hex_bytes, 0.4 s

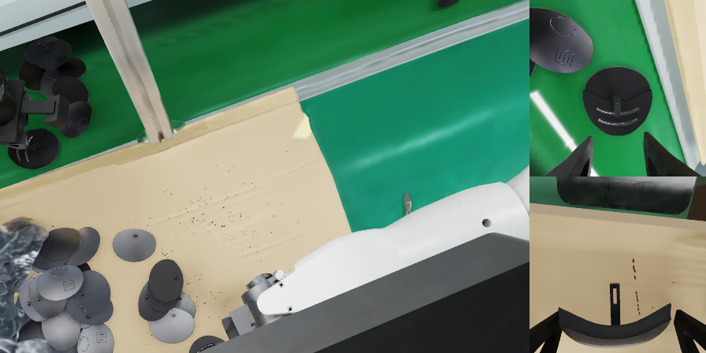R 10 971 100, 0 100 0, -89 0 -45, 87. L -402 922 400, 0 100 0, 0 0 -100, 39. Camera 989, 0 94 33, 100 0 0

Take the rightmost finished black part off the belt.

8088017F28008008000507FB7FD8398027F78088E4
